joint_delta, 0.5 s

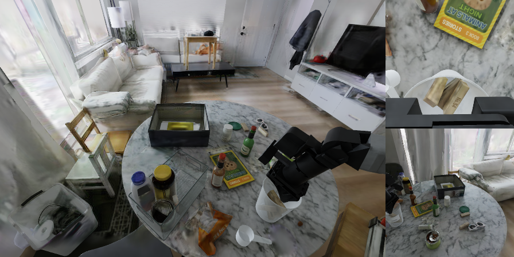R joints 5 102 89 -62 0 0, 345 32 120, 25 2 -97, 9 -100 1, 21. Camera 358 433 589, 58 -53 -62, -65 -76 3

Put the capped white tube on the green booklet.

R473542723400554624521
